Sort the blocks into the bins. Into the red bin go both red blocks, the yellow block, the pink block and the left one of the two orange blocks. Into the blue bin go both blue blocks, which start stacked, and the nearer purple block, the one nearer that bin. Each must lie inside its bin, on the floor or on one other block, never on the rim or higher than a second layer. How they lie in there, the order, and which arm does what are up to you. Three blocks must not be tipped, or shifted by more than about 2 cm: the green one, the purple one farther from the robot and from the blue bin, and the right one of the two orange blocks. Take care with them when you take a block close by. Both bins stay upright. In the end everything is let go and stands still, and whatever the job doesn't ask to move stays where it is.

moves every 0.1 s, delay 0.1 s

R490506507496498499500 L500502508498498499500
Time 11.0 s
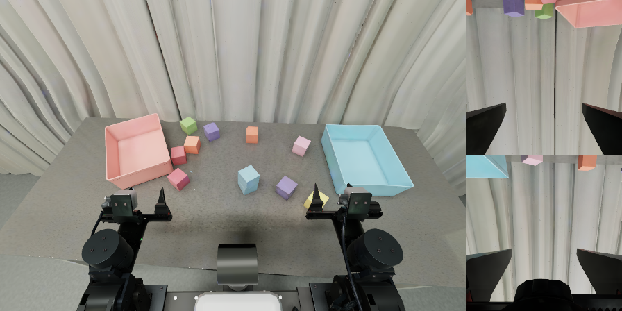C552 R565619317501508600400501501085 L440620316498514599400498499084

R480513515491497498500 L500505515495495498500
R471516522485495496500 L500508520495492497500
R469512526483494494500 L499509521497490496500
R466514528479492494500 L498517524495487495500
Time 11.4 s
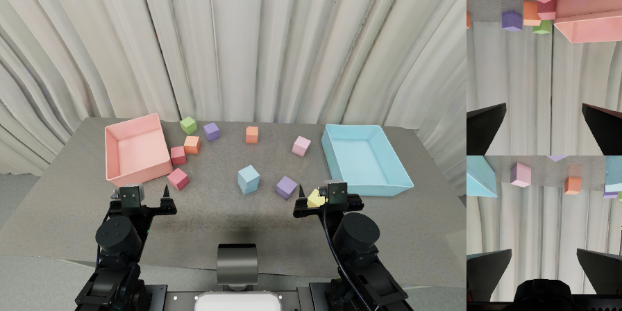C552 R553627324493530595401507491085 L440628322492526596400501492084

R465517528476491494500 L498521527493485494500
R466520526473491493500 L499525533489481492500
R466523523471490493500 L499529536486477490500
R466525521469489493500 L499533534484476490500
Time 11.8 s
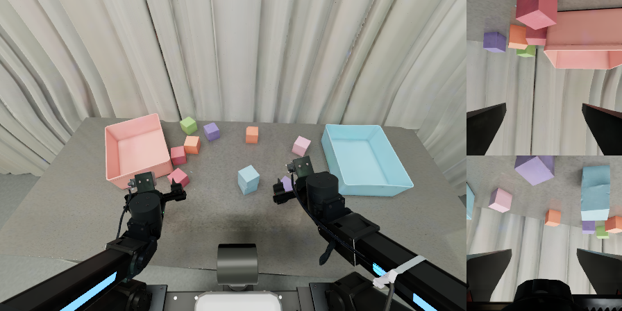C552 R540634334488560579404512476085 L440639334475543587405506470084

R466526519469489493500 L498538530481475490500
R466527518469489492500 L498541529479475491500
R466527518468488492500 L497543528478475491500
R464529520468488492500 L497546528479477492500
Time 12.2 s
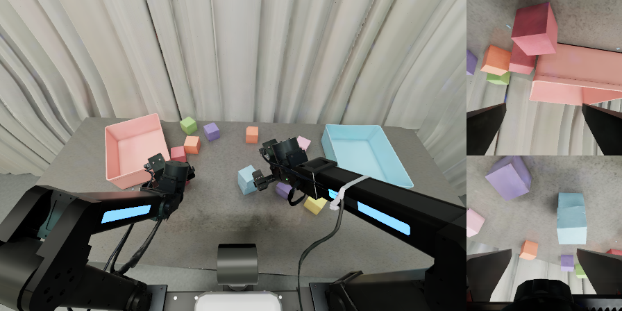C552 R526643344486586549410509458085 L440652348460566564419507442084

R462530519469489492500 L496547528479477492500
R468527514476492494500 L498541523483483494500
R475522508482494495500 L499533516487488496500
R488513503489497497500 L499520505492494499500
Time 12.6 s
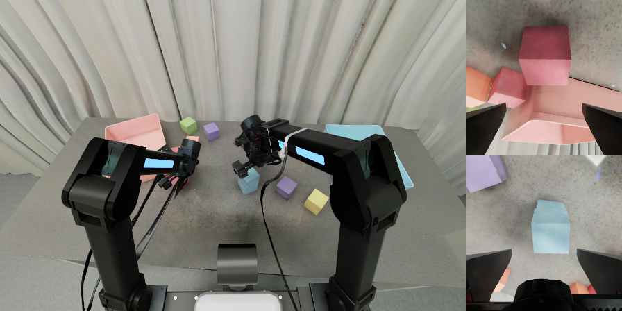C552 R512652351490597521415503447085 L440666360455580540434501425084

R497507498494499499500 L498510498496497500500
R501503496 L498505495
R501503498 L498504497
R501503498 L498504497
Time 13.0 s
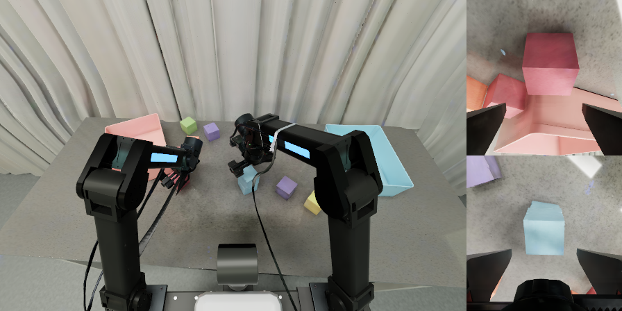C552 R511653351491598517416501446085 L439668360455581538436500423084

R501503499 L498504497
R501502499 L499503497
L499502498
hold
